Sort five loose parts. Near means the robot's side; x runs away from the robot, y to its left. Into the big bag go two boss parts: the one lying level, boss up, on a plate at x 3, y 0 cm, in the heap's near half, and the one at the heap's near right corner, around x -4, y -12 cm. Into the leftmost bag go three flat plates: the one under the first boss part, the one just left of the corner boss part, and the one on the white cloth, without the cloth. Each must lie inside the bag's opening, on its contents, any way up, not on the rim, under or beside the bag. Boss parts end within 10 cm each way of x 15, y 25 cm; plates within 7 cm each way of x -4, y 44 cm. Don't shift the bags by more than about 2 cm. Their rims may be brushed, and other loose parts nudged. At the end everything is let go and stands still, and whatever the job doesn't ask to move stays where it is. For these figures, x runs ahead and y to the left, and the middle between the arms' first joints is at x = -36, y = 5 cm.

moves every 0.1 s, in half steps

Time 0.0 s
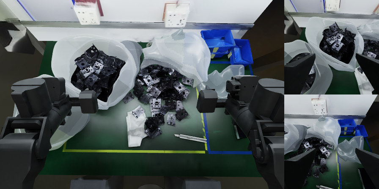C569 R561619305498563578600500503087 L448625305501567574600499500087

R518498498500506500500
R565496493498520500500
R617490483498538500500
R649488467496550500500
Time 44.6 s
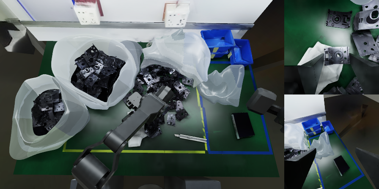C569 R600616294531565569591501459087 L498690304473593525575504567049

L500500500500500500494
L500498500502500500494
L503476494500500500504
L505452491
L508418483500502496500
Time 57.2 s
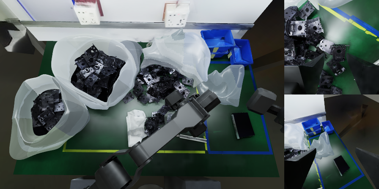C569 R600616294531565569591501459087 L546678300513593534558520421047

L508520501
L506520499
L506524501
L504530500
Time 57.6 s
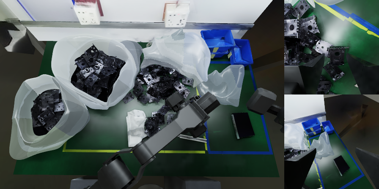C569 R600616294531565569591501459087 L547682300513593534558520421047

L502530500
L500528500
L500528498
L500518500500500500479
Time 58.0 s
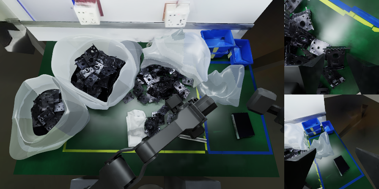C569 R600616294531565569591501459087 L547688300513593534558520421041

L500506500500500500479
L500500500502500500491
L498500502502500500493
L500498500500500500493
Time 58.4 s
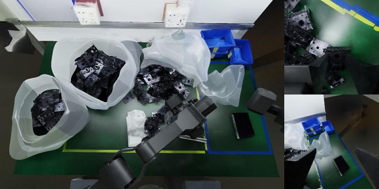C569 R600616294531565569591501459087 L547689300513593534558521422033

L502498500500500500493
L502478500
L502456498
L498424498
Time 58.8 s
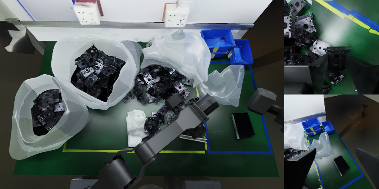C569 R600616294531565569591501459087 L547683300512593534558521421033

L494402497500498498490
L469398504499490494490
L448404510499484490504
L427416518499482490500
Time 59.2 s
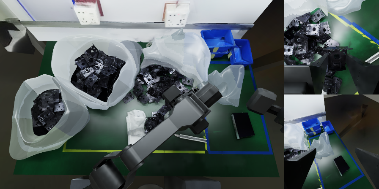C569 R600616294531565569591501459087 L541663301514593535565518426032

L422428517499482490500
L413434518497482488500
L409436520497482488500
L409438522499482488500
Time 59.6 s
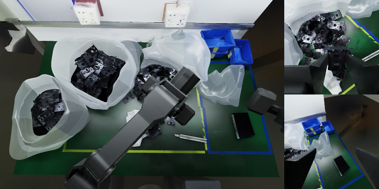C569 R600616294531565569591501459087 L524650306518592536575511435032

L409440522499482490500
L409442522499482490500
L407440519499482488500
L425452518499486490500
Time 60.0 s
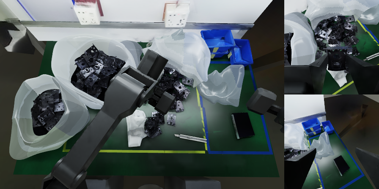C569 R600616294531565569591501459087 L506638310520590538584505446032

L446464512499490494500
L475482505
L492494501
hold
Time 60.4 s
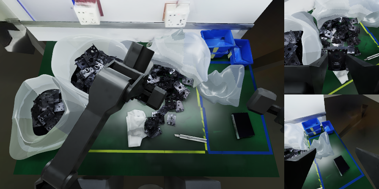C569 R600616294531565569591501459087 L501635311520590538585503448032

hold
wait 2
L484500518500490496500
L447502560499466492500
L395506607498440484500
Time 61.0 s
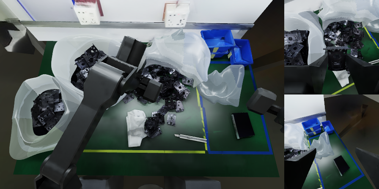C569 R599616294531565569591501459087 L494635319518589541592499461032

L350510632500420480500
L326512625501416478500
L338512598502428480500
L386508559504452486500
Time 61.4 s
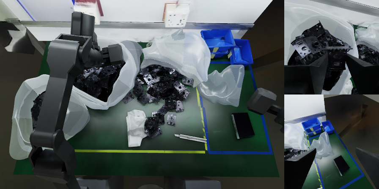C569 R599616294531565569591501459087 L462637340505587549598487513032

L453506525501480494500
L495502505
hold
hold
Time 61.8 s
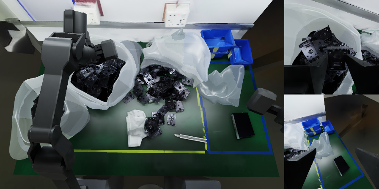C569 R599616294531565569591501459087 L459637342504587549597485518032

hold
L500506500
L500508500
L500512500
L500508500
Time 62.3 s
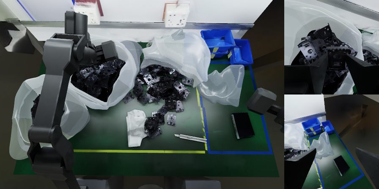C569 R599616294531565569591501459087 L459639342504587549597485518032

L500508500
L500508500
L500508500
L500510500
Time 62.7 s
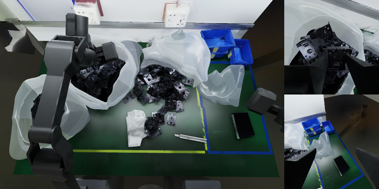C569 R599616294531565569591501459087 L459641342504587549597485518032

L500508500
L500506500
L500508500
L500508498
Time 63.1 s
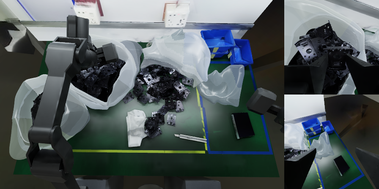C569 R599616294531565569591501459087 L459642342504587549597485518032

L500508500
L500510500
L500506500
L500506500
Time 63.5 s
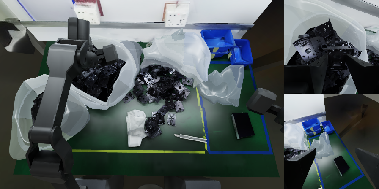C569 R599616294531565569591501459087 L459644342504587549597485518032

L500506500
L500510500
L500510500
L500506500
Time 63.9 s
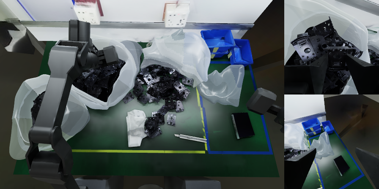C569 R599616294531565569591501459087 L459646342504587549597485518032

L500508498
L500508500
L500510500
L500508500
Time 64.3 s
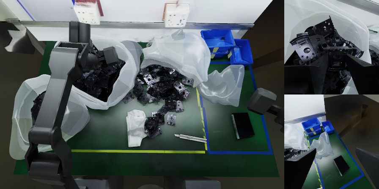C569 R600616294531565569591501459087 L459646342504587549597485518032

L500508500
L500500500
L500500500
L500504500
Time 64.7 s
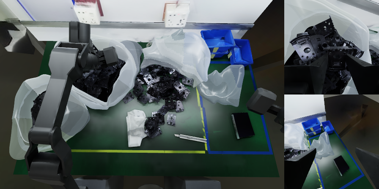C569 R600616294531565569591501459087 L459647342504587549597485518032

hold
L500502500500500500517
L500502500500500500517
L500504500500500500511
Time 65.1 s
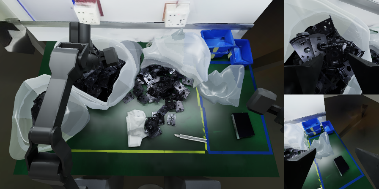C569 R600616294531565569591501459087 L459647342504587549597485518049

hold
hold
hold
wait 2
L500478498
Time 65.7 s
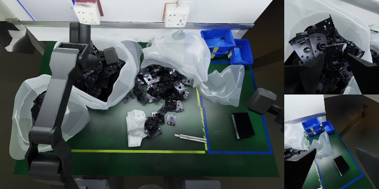C569 R600616294531565569591501459087 L459647342504587549597485518048

L502458498
L526440483509500495500
L546434467516500488500
L566436455516498484500
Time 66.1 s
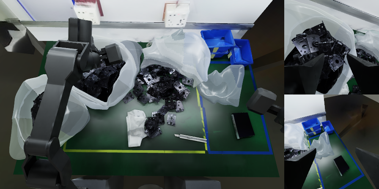C569 R600616294531565569591501459087 L466635338508583555596479517048

L574434448512498481500
L562450455508498487500
L546462467503498490500
L520484484
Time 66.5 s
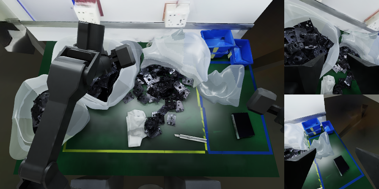C569 R600616294531565569591501459087 L477626330515580559594470517048

L505494495
hold
hold
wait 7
L516514498498504500500
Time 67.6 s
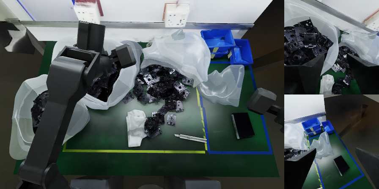C569 R599616294531565569591501459087 L477626330515580559594470517048

L560544489488510503500
L616584473473520507500
L659618448462528514500
L679640416457534519500
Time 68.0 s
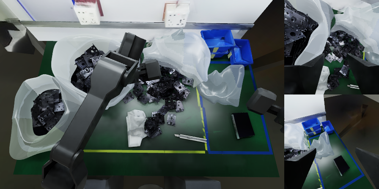C569 R599616294531565569591501459087 L502644322517590540598479507048

L676646388459536525500
L658640371464534530500
L626622370470530531500
L590594388479526528500
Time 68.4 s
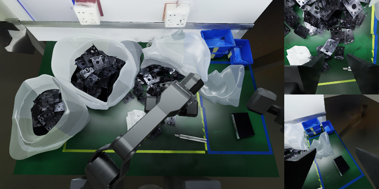C569 R599616294531565569591501459087 L531670297504599514599498487048

L549556429488516519500
L517520472497506508500
L502502496
hold
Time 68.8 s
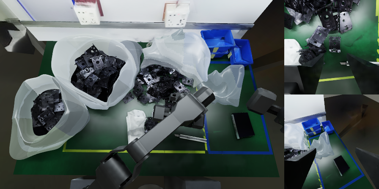C569 R599616294531565569591501459087 L535675291498599511598504482048

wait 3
L502504500
L502506502502500498500
L502508502
L502510502504502498500
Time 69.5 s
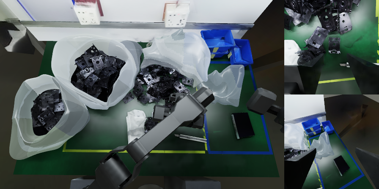C569 R599616294531565569591501459087 L535676292499599512598503482048

L502508500
L500508502
L500506502502500500500
L500508502
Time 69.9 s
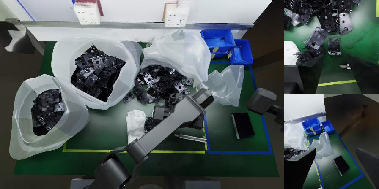C569 R599616294531565569591501459087 L535678292500599514598503482048

L502510500502502500500
L502508500
L502506502504502498500
L500508502
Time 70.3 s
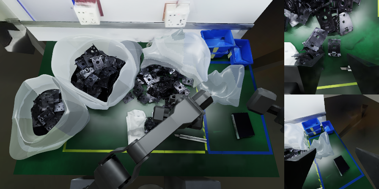C569 R599616294531565569591501459087 L535679292500599516598503481048

L502508500
L502508500
L500506500
L500506500502500500500
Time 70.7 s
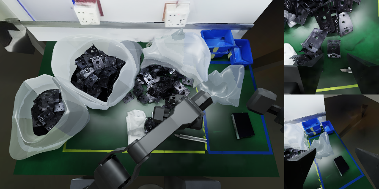C569 R600616294531565569591501459087 L535681293500599516598503481048

L500510500
L500510500
L500508500
L500506500
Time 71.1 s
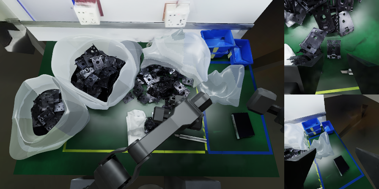C569 R600616294531565569591501459087 L536682293501598517598503480048

L500508500
L500508500
L500510498
L500510500
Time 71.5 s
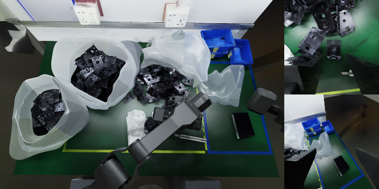C569 R600616294531565569591501459087 L536684293501598517598503480048

L498510500
L500508498
L500508500
L498510500
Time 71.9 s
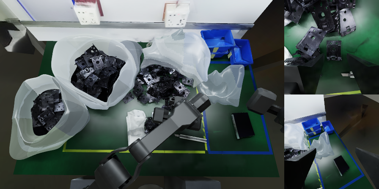C569 R600616294531565569591501459087 L536685293501598517598503480048

L500510500
L500510498
L500506500
L500508500
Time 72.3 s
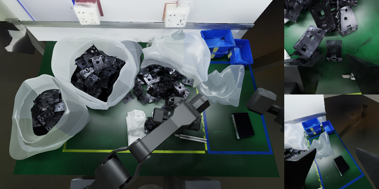C569 R599616294531565569591501459087 L535687293501598517598503480048

L500510500
L500510500
L498510498
L500508500
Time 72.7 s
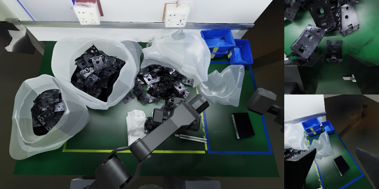C569 R599616294531565569591501459087 L535688293501598517598503480048

L500508500
L500512498
L498510500
L500508500
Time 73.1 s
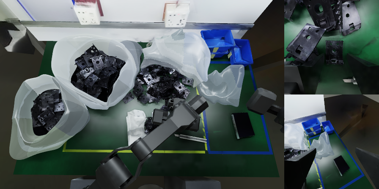C569 R599616294531565569591501459087 L535690293501598517598503480048

L498508500
L498510500
L500500500
L500500500
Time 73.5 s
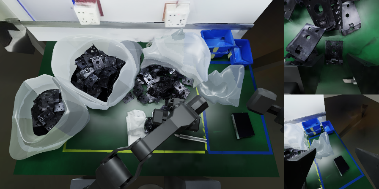C569 R599616294531565569591501459087 L536690293501598517598503480048

hold
L498504500
L500502500500500500481
L498502500500500500481
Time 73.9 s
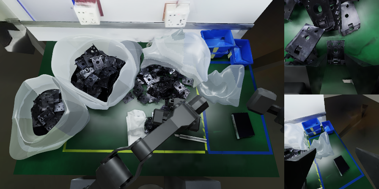C569 R599616294531565569591501459087 L536690293501598518598503480035

L500504500500500500493
hold
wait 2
L507480495500500500506
L511460495
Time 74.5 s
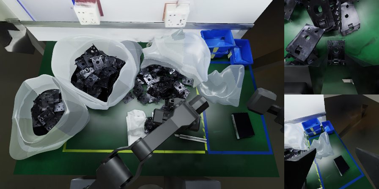C569 R599616294531565569591501459087 L536689292500599517598503480034

L513426493
L511400495
L498384498507502489500
L490378501512504481500
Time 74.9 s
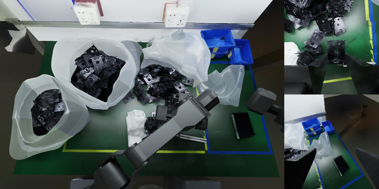C569 R599616294531565569591501459087 L537669292504598520598500480034

L467384504512506479500
L451390504512506479500
L433398504512504481500
L429400504512504479500
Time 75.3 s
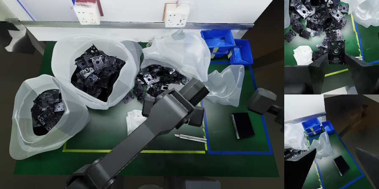C569 R600616294531565569591501459087 L527648293518594528596488477034

L429408504512504481500
L431414504510506481500
L459448503507504489500
L488480499
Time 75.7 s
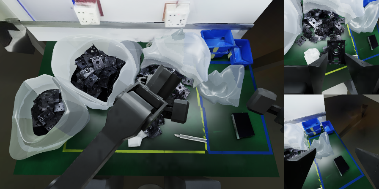C569 R600616294531565569591501459087 L517635294529590532594480473034

L503500494
hold
hold
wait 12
L493500507500498500500
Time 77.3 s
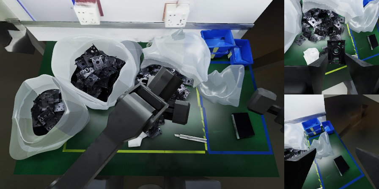C569 R599616294531565569591501459087 L517635294529590532594480473034

L474502519498492502500
L443506538498482504500
L413510552496474504500
L386512559493466505500
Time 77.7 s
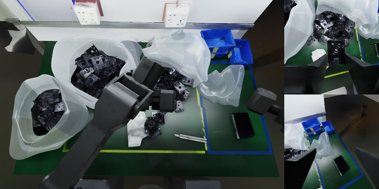C569 R599616294531565569591501459087 L504636302522591534597481487034

L364514561493460505500
L344512556493456505500
L329516547489452505500
L317514531490450503500
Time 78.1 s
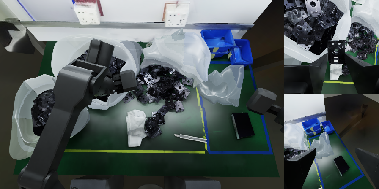C569 R599616294531565569591501459087 L472638312508594534597484519034

L313514513490450503500
L317514497490450503500
L327514480490452501500
L341512465490454499500
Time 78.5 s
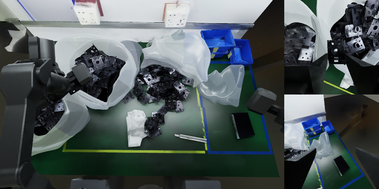C569 R599616294531565569591501459087 L436641311496596528584488552034

L356512457490458499500
L380508456492462499500
L406508457492470499500
L434508464494478497500
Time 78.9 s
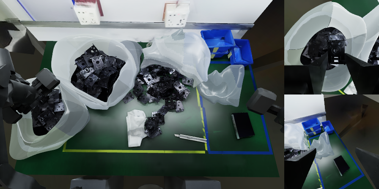C569 R599616294531565569591501459087 L413642302491597521569491572034

L460506477496488498500
L485502492
hold
hold
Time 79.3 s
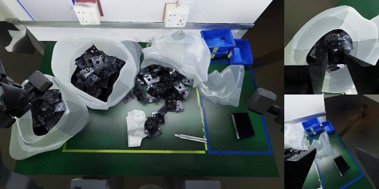C569 R599616294531565569591501459087 L410642300490598520566491574034

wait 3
L502504500
L502508500
L500510500
L500510500
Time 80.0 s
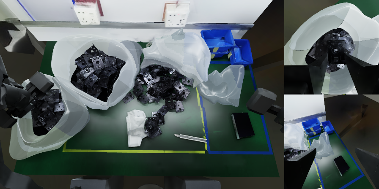C569 R599616294531565569591501459087 L410644300491598520566491574034

L500506500
L500508500
L500506500
L500508500
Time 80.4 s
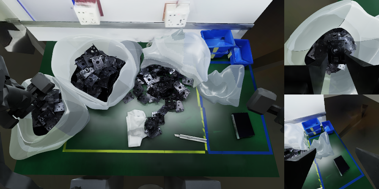C569 R599616294531565569591501459087 L410645300491598520566491574034

L500508500
L500508500
L500508500
L500508500
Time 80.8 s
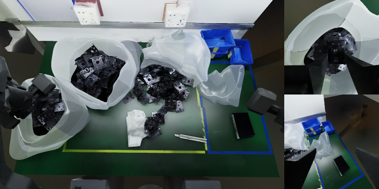C569 R599616294531565569591501459087 L410647300491598520566491574034

L500508500
L500510498
L500508498
L500510500
